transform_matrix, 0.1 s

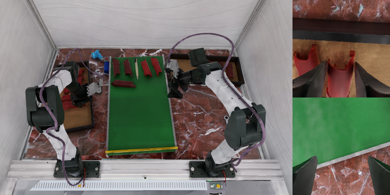R 330 -119 173, 17 73 -66, 97 -24 -1, 73. L 331 332 36, 5 -21 -98, -97 -22 0, 37. Camera -182 6 952, 51 -1 -86, 0 -100 1
right matrix: 0.168 0.971 0.173 0.330 0.636 -0.241 0.734 -0.119 0.754 -0.013 -0.657 0.173; gripper: 0.073
left matrix: 0.218 -0.975 0.045 0.331 -0.952 -0.223 -0.211 0.332 0.216 0.003 -0.976 0.036; gripper: 0.037

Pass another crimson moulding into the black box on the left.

right matrix: 0.168 0.971 0.173 0.330 0.636 -0.241 0.734 -0.119 0.754 -0.013 -0.657 0.174
left matrix: 0.222 -0.975 0.029 0.330 -0.951 -0.223 -0.214 0.331 0.215 0.020 -0.976 0.026; gripper: 0.016
